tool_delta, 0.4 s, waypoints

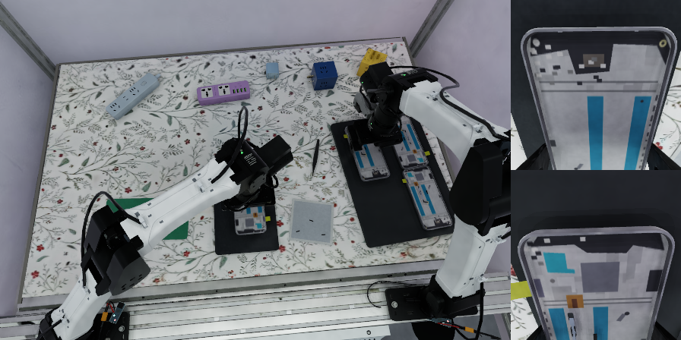R 293 744 351, 1 100 -6, 98 0 18, 75. L -21 734 202, 0 100 1, 99 0 10, 76. Camera 790, 0 93 36, 100 0 0

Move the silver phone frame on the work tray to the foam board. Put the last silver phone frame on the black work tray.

R515503505501506499493 L495503501501498503490
